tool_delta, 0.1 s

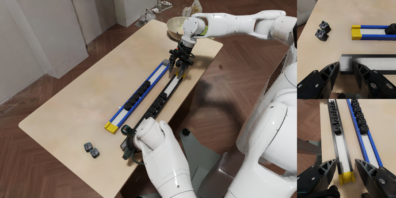R 142 732 754, -31 90 -31, -71 0 71, 51. L -87 765 349, -43 87 26, 53 0 85, 33. Camera 799, 0 78 62, 100 0 0

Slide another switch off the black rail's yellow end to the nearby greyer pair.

R535488514504500492501 L500500500500500500486
